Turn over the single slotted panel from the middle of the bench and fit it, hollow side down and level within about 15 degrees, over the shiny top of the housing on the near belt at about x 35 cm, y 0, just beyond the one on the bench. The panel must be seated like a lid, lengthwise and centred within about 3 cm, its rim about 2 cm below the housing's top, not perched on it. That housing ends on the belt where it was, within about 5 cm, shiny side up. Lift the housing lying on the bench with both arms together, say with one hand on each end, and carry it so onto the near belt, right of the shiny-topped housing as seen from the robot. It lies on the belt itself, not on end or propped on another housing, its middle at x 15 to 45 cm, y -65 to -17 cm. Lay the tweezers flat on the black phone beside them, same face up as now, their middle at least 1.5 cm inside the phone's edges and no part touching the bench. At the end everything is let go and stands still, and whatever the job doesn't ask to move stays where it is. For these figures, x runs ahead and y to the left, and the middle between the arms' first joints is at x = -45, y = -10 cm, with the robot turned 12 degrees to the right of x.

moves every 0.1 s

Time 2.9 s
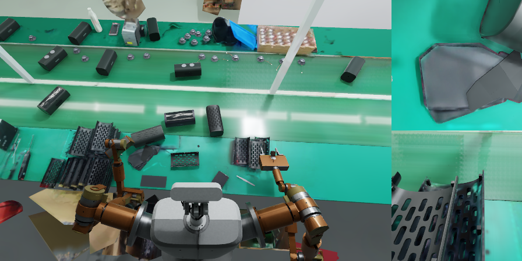C563 R614822381501536593600500499084e620806229 L385822382501596527577482561084e395816309

R495500501500499501500e501501502
R480501506498496503500e503504510 L502500499
R462500510497492505500e507508519 L502500499
R445498512496488507500e511511528
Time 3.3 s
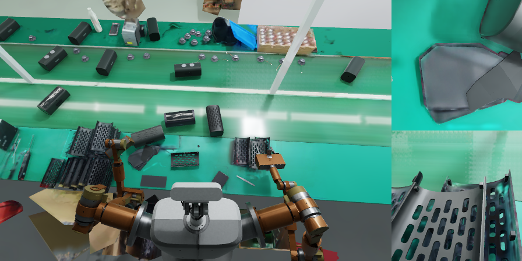C563 R604822384492540591600505507084e623808235 L385822382501596527577482561084e395816309

R430497509494484508500e515512537
R421496504492481507500e517512544
R415496496490477505500e519512552
R415498485489475502500e521509558
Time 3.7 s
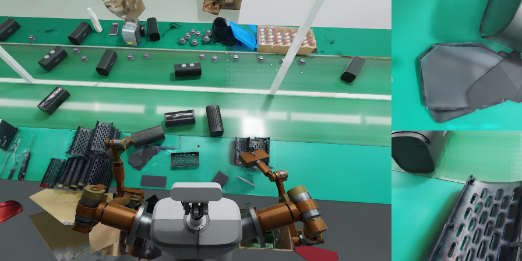C563 R575822384465548581594517530084e630812250 L385822382501596527577482561084e395816309

R423502473487475499500e521505561
R434507463486473495500e522501566
R450512456486474490500e522496568
R470518452486475485500e522491568
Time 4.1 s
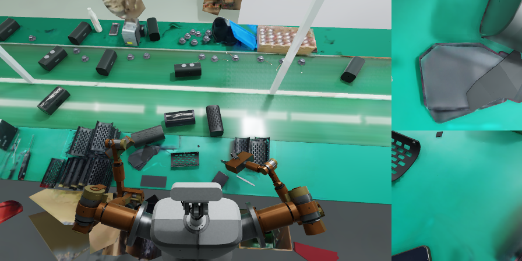C563 R544826366443568546575521563084e641812279 L385822382501596527577482561084e395816309

R491522452486477481500e521486567
R512524456487480478500e520481563
R529522463489483476500e520477558
R542519470490486475500e518475553
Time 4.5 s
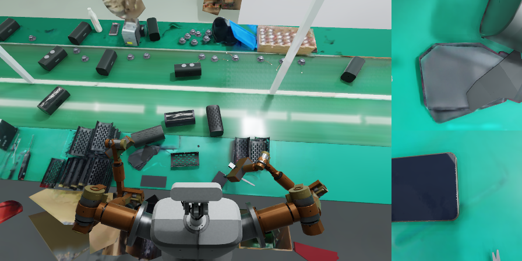C563 R551836347460591515560514579084e650804304 L385822382501596527577482561084e395816309

R550515478492489475500e516474546
R553509485494491477500e515474539
R549504492495494480500e512477531
R544501496496496483500e509480525
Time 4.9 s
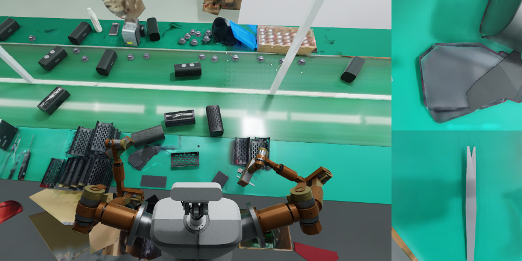C563 R572840339490600501553504585084e656795319 L385822382501596527577482561084e395816309

R532499499498497487500e506485518
R519499500499498492500e503491511
R506499502e501496505
R501500502
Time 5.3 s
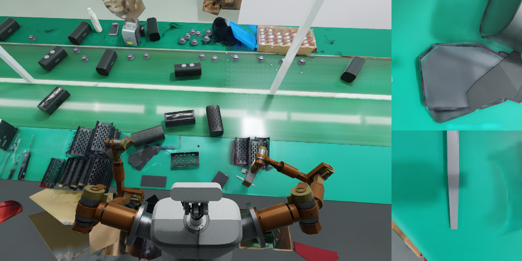C563 R579839339500600499551501586084e658791323 L385822382501596527577482561084e395816309

hold
hold
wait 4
R498508500500500500460
R497515500500500500460
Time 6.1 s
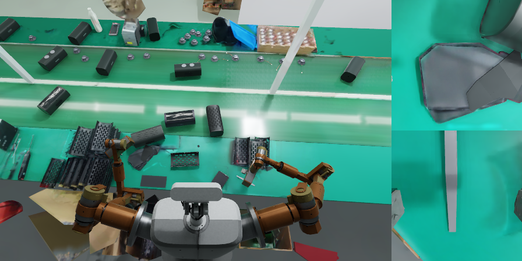C563 R578841339500600500551500586057e658791323 L385822382501596527577482561084e395816309

R498511500500500500463
R498509500500501500479
R498510500500501500492
R499509500
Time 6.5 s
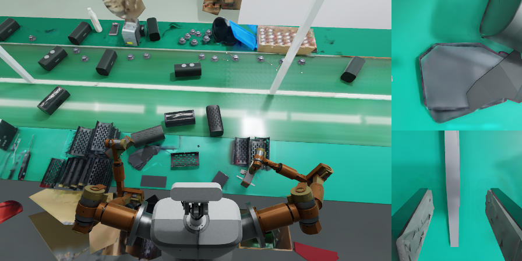C563 R578845339500600500552500585029e657793321 L385822382501596527577482561084e395816309

R499508500e499506491
R499506500e498506491
R499505500
R500505500
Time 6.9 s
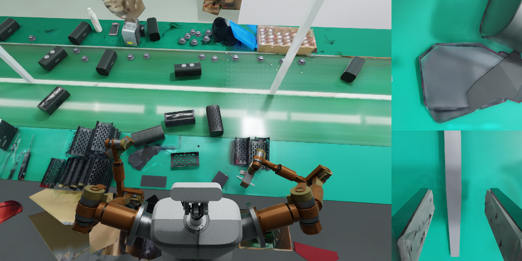C563 R577848339500600500552500585029e657794319 L385822382501596527577482561084e395816309

R499505500
R499505500
R499504500
hold
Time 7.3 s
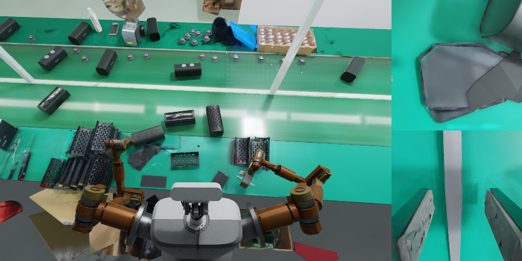C563 R577850339500600500552500585029e657795318 L385822382501596527577482561084e395816309

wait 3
R500501500
R500502500
R500503500
R500503500
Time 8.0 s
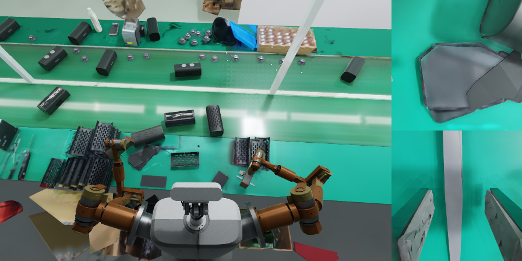C563 R577850339500600500552500585029e657795318 L385822382501596527577482561084e395816309

R500503500
R501503500
R500503500
R500503500e499504493
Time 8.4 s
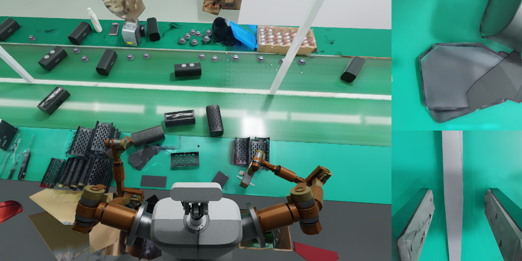C563 R577852339500600500552500586029e657795317 L385822382501596527577482561084e395816309

R500503500e499505493
R500503500
R500502500
R500503500
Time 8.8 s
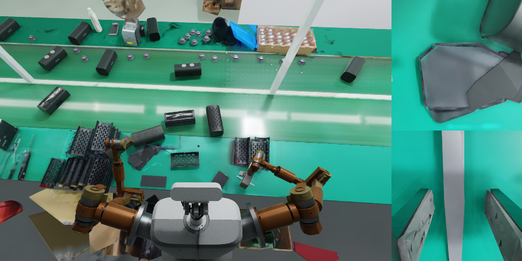C563 R577853339500600500552500586029e656796316 L385822382501596527577482561084e395816309

R500503500
R500500500
hold
hold
R500499500
R501498500
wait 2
R500499500
R500499500500500500471
R500499500500500500471
R500499500500500500490
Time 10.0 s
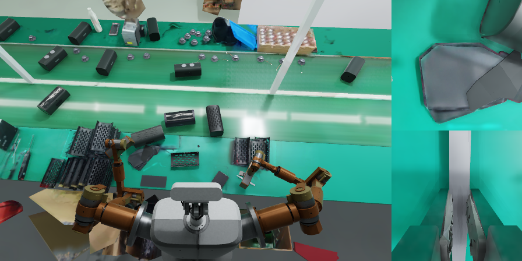C563 R577853339500600500552500586006e656796316 L385822382501596527577482561084e395816309

R500500500500500500494
R500500500500500500494
R500500500500500500494
R500495500
R500490500
R499485500
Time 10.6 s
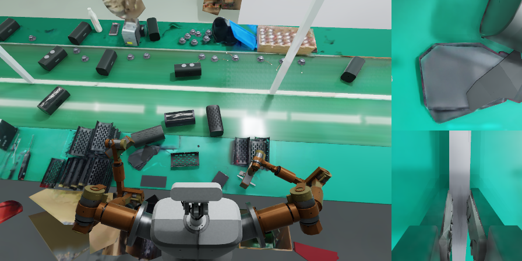C563 R577850338500600499552501585007e656796316 L385822382501596527577482561084e395816309

R500483500
R500490500
R500497501
hold
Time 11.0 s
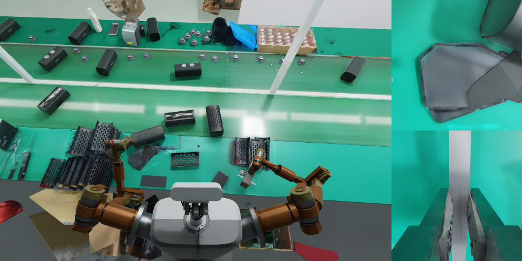C563 R577846338500600499552500585007e656796318 L385822382501596527577482561084e395816309

Re498503497
Re498503497
hold
hold
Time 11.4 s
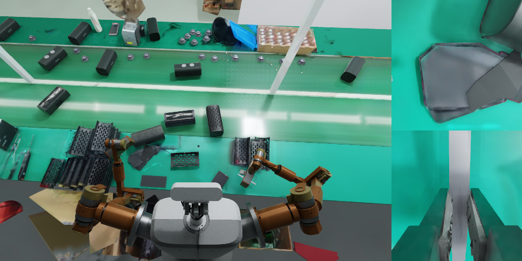C563 R577846339500600500552500585007e654796318 L385822382501596527577482561084e395816309

hold
R487497498500497500494
R473494497500494500494
R470494497500487500494
R475496497500482500494
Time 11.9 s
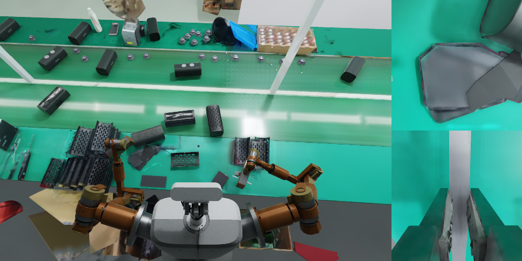C563 R568844337500600500539500592007e646798323 L385822382501596527577482561084e395816309

R479498499500481500494
R482500499500482500494
R483500499500482500494
R484499498500481501494
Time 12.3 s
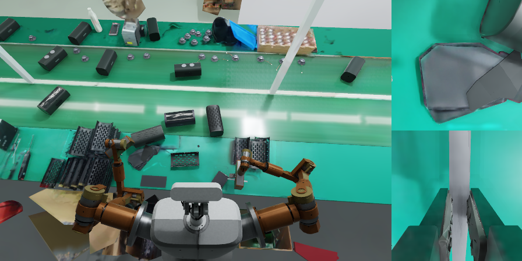C563 R560844337501600499512500599007e640798330 L385822382501596527577482561084e395816309

R484499498500481501494e485502507
R484500498500481500494e483504505
R483500498500482500494
R483500499500482500494
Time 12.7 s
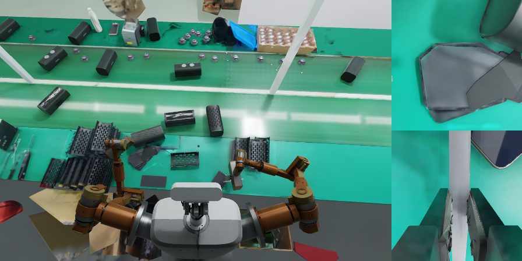C563 R554844336500600499484501599007e633798334 L385822382501596527577482561084e395816309

R484500499500481500494
R484499498500481500494e482503504
R484499499500482500494e482506500
R483500498500482500494
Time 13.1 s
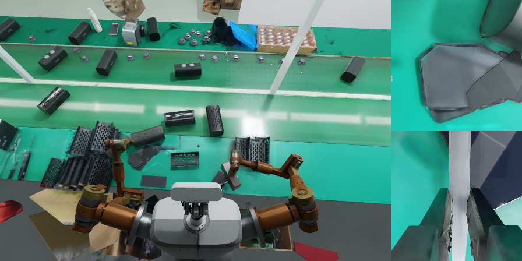C563 R547844335500600499457501590007e627798337 L385822382501596527577482561084e395816309

R483500498500481500494
R484500498500481500494
R484500498500482500494e483506498
R483499499500482501494e482509494
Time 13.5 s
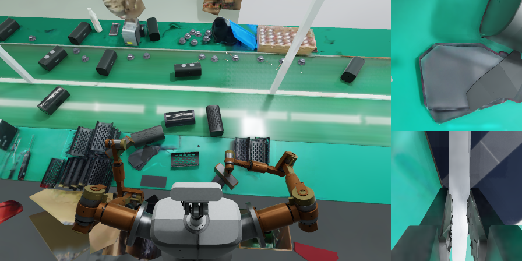C563 R541844335501600500435500576007e620798340 L385822382501596527577482561084e395816309

R481503498500483501494
R480506497500483500494
R483509498500489500494e484509491
R487513499500495500494e487515483
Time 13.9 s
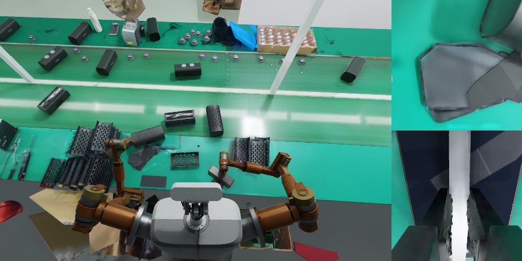C563 R533846334500600500420500560007e613800339 L385822382501596527577482561084e395816309

R493512497
R496507498
R498503499500500500516
R499501500500500500516e498505493
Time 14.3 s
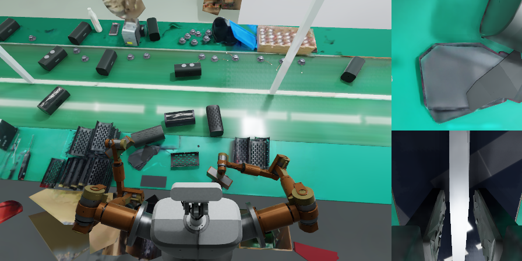C563 R531850333500600500419500559015e612802336 L385822382501596527577482561084e395816309

R500500500500500500506e499505493
hold
hold
hold
R500491500
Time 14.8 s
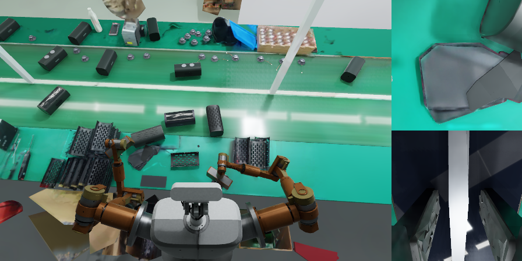C563 R531850333500600500419501559022e611803335 L385822382501596527577482561084e395816309

R500481500
R499472500
R499466500e485500501
R499478501e489503497
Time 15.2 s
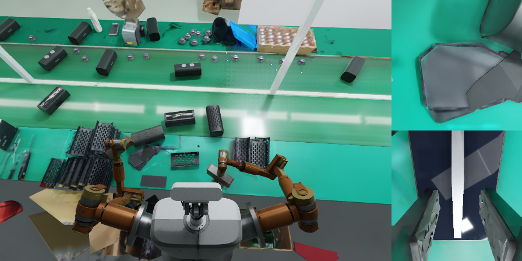C563 R531838334500600500419500559022e607802336 L385822382501596527577482561084e395816309

R499494500
hold
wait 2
R497500502501501501500e500500500
R488501507501506503500e497500500
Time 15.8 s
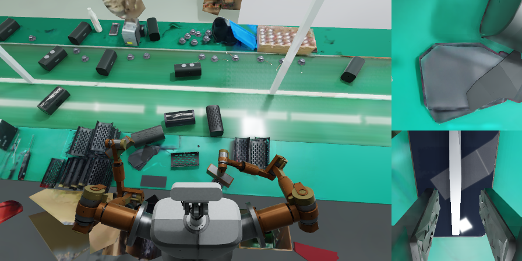C563 R530838334499600500420499561022e606802336 L385822382501596527577482561084e395816309

R477503515502511506500e493501499
R466503523503516509500e490501499
R457502531503521512500e486500500
R449501539504525514500e483500500
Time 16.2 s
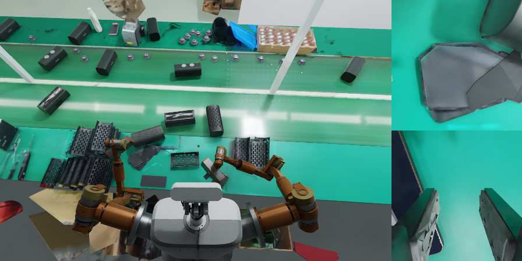C563 R514839346485599507441486579022e602803335 L385822382501596527577482561084e395816309

R445500546504527515500e480500499
R443498552504529517500e478499499
R445496557504530519500e479499498
R445494562504530521500e477499498
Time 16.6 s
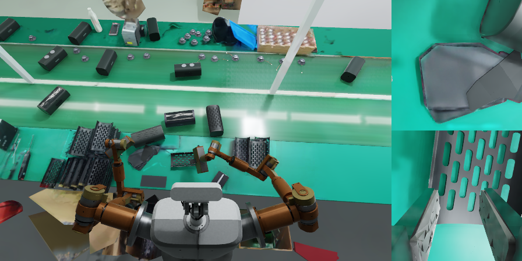C563 R491838370466591524487470595022e592802335 L385822382501596527577482561084e395816309

R448492564504530521500e475498497
R452490562504529522500e475498497
R456489561504527522500e475497496
R461489557504524522500e475497496
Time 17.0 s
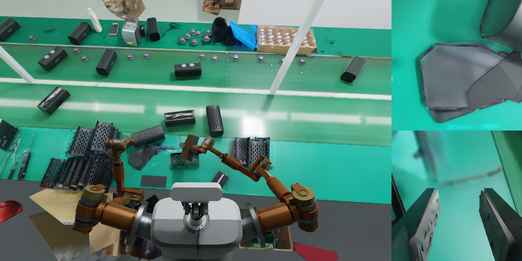C563 R472834397454575547538469587022e582801334 L385822382501596527577482561084e395816309

R465488552503522522500e476497495
R469488545503518521500e477496495
R471490538503515520500e478496495
R476492531502512518500e481496495
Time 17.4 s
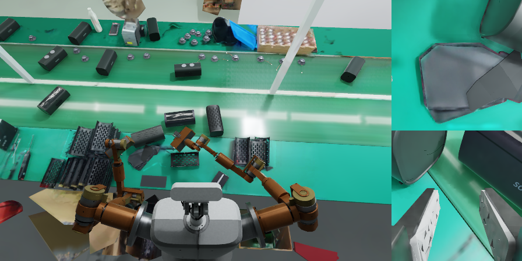C563 R459829416448557563568483572022e573800332 L385822382501596527577482561084e395816309

R477492524502510517500e481496494
R480493518502507515500e484497495
R482495512501505513500e486497496
R486497508500504510500e489497497
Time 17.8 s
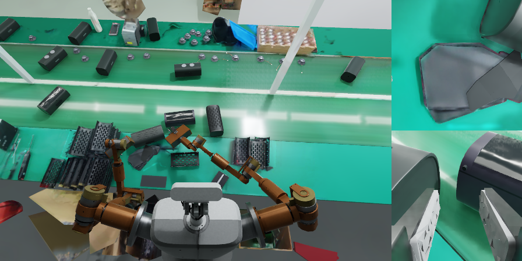C563 R452827423444544570577497564022e566799330 L385822382501596527577482561084e395816309

R489498504500502507500e491498497
R494498502500501504500e496499498
R498499501e498500499
hold
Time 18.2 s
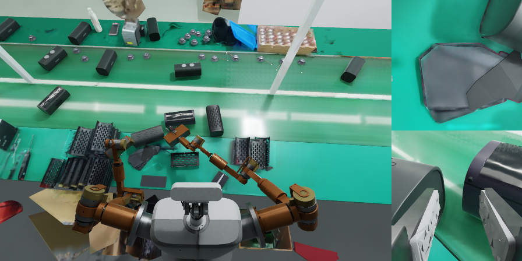C563 R450826424443541571578501562022e564798330 L385822382501596527577482561084e395816308

hold
hold
hold
R499502501500500500483 L500501502504497499460
R497504501500499500483 L499502504508495498460
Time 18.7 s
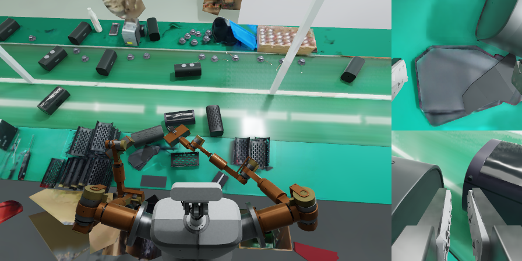C563 R449827425443541571578501563006e564798330 L386822383501595531575479562057e395817306

R497504502 L499504504511492496460
R497503502 L499505506514490495460e495508461
R497504502 L499505506515490495472e491508454
R496505502 L498505505514490496489
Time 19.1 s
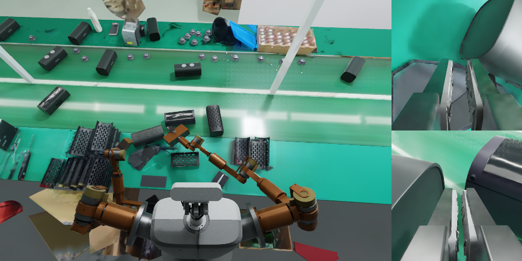C563 R448828426442541571578501563002e563797330 L385824386502587548565462565007e395820292

R496505503 L498505506514490496500
R495505503 L499506505514490495500e498501451
R495506503500499500500 L498506505514489495500e492499450
R495506502 L497507506514490496500
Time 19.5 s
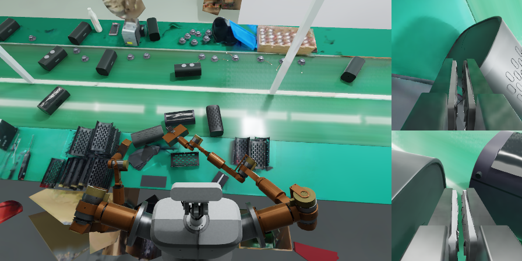C563 R446831427442541570577501563002e561795331 L384825389499574567551443564002e396820273

R496505503 L497508507511492496500
R496504502 L499509509509494497500e493497476
R496503502 L498508511508494498500e484497480
R496503502 L497510510505496499500
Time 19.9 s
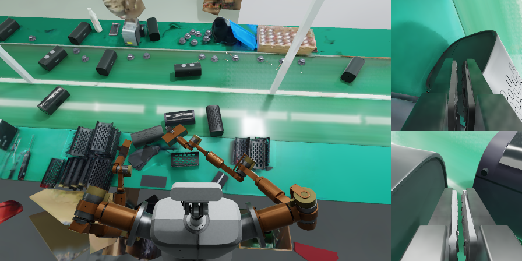C563 R445833428442541570577501564002e558793332 L384828394495563578541431559002e396819262

R496503502 L498509510504498499500
R497503502 L498509511504498499500e483499496
R498502501 L499506507502498499500e475499497
R497502501e494499496 L499507506
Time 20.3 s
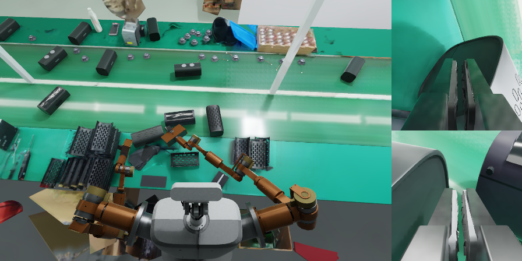C563 R443834429442541570577501564002e556792332 L384832398494560580538428558002e391818261

R497503502e492498496 L500509508501500500500
R497503502 L501510508e480499502
R498502501 L501507506e473498502
R495501499 L502503504
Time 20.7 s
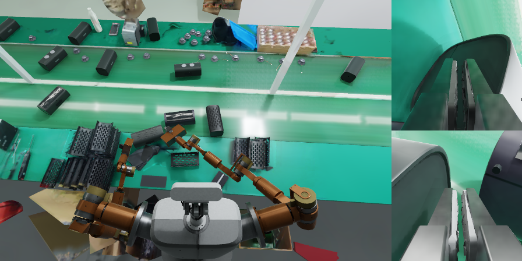C563 R442835429442541570577501564002e554791331 L384835401494559580538427557002e384818262

R493500498 L506500503
R493499497 L506500502e486499503
R494498497 L506499502e479498503
R496497498 L504497502
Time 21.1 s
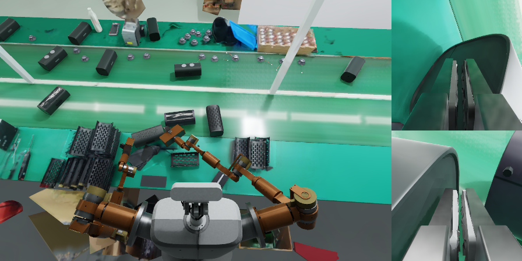C563 R441835429442542570578501563001e552790331 L385835402492559580538428557002e380818263

R495495498 L505496501
R496491497501499500505 L505491500e487498504
R498488497501499500505 L504488499e483498505
R499482496500500500505 L503482499
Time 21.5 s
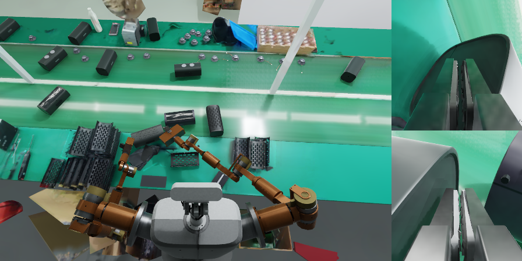C563 R441833428443542570578500563000e552790331 L386832401491560579539429558001e376817265

R499477495500500500505 L504478498
R498486497501499501505 L504486500
R498496498500499501505 L503496501e493499502
R498498499500500500505 L503499501e493499501
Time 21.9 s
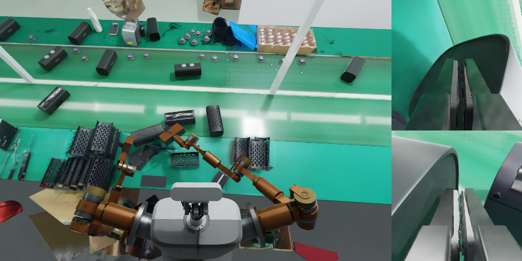C563 R441829428443543570578500563000e554791331 L386827400491560579539429558001e374817267

R498498499501500500505 L502499501501500500505
R497497499501499500505 L502499501501500499505
R498498499500499501505 L503499501
R498498499500499501505 L503499501
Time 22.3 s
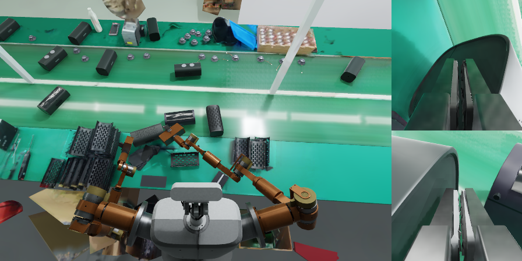C563 R441829428443543570578500563000e554791331 L386827400491560580538428558001e374817266

R498498498500499500505 L503499501
R498498498500500500505e497501496 L503499501
R497497499501500501505e497501495 L503499501
R497498499501499501505 L502499501
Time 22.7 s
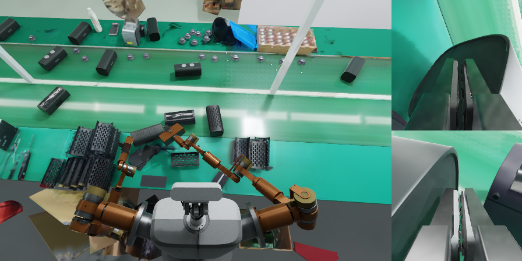C563 R441829428443542571578500563000e553791330 L386827400491560580538428558001e374817266

R498498499500499500505 L502499501
R498498499500499500505 L503499501
R497497499501500501505 L503499501
R498497499501500501505 L503499501
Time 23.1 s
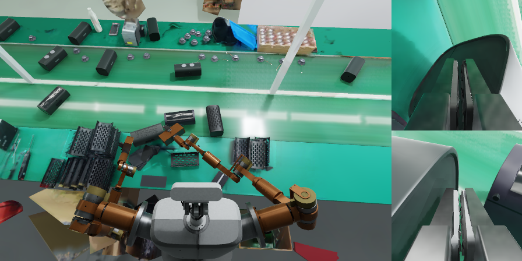C563 R441829428443542571578500563000e553791330 L386827400491560580538428558001e374817266

R498498498500499500505 L503499501
R498498498500499500505 L503499501
R498498499500500500505 L502499501
R498498499500500501505 L502499501
